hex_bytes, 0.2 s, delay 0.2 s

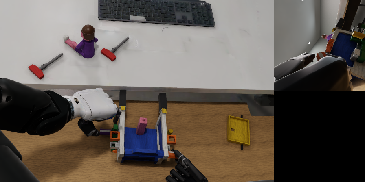R 208 731 335, -51 -39 77, -4 90 43, 19, tips -22 94 166, -23 135 174, -27 102 120, -46 104 116, -64 103 111. L 21 669 359, 22 97 -2, 75 -16 64, 43, tips -6 85 166, -5 146 176, 7 99 121, 26 105 118, 44 109 116. Camera 713, 12 81 58, 99 -14 0

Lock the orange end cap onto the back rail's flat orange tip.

8077FF8019777EF722BDE80080080080080080080080080080080080080080080090B78281078B7E76548E0800800800800800800800800800800800800800800800
